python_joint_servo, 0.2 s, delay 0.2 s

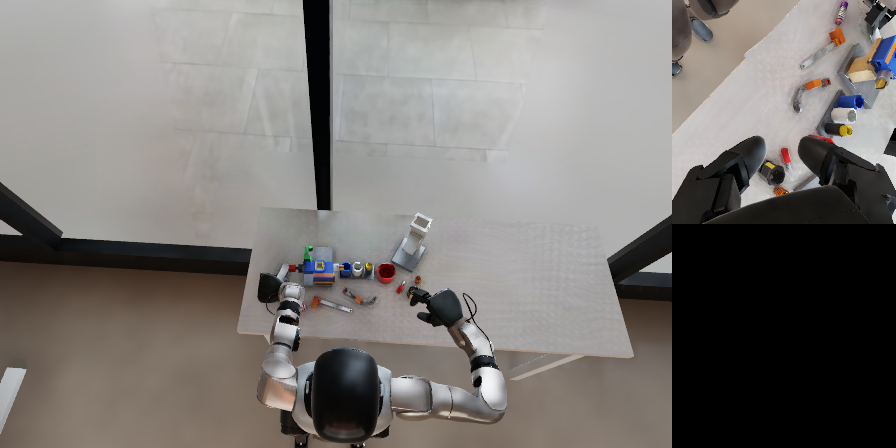R joints 3 -71 17 8 -16 -40 -23, 251 -195 160, 16 57 -81, 64 56 52, 26, tips -12 66 128, -12 99 125, -47 42 59. L joints -43 7 -1 57 -9 44 62, 363 222 13, 52 -14 -84, 28 96 1, 21, tips 6 70 123, 7 97 130, 45 42 56. Camera -99 14 1254, 48 3 -88, 6 -100 1
right.servo_j([0.050, -1.239, 0.290, 0.134, -0.274, -0.700, -0.409])
right.gripper.move(0.026)
right.move_thumb(-0.012, 0.066, 0.128)
right.move_index(-0.012, 0.099, 0.125)
right.move_middle(-0.047, 0.042, 0.059)
left.servo_j([-0.748, 0.122, -0.010, 0.996, -0.159, 0.769, 1.075])
left.gripper.move(0.021)
left.move_thumb(0.006, 0.070, 0.123)
left.move_index(0.007, 0.097, 0.130)
left.move_middle(0.045, 0.042, 0.056)

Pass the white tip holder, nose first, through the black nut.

right.gripper.move(0.032)
right.move_thumb(-0.011, 0.066, 0.128)
right.move_index(-0.012, 0.098, 0.125)
left.servo_j([-0.671, 0.143, -0.038, 0.799, -0.162, 0.885, 1.053])
left.gripper.move(0.003)
left.move_index(0.007, 0.098, 0.130)
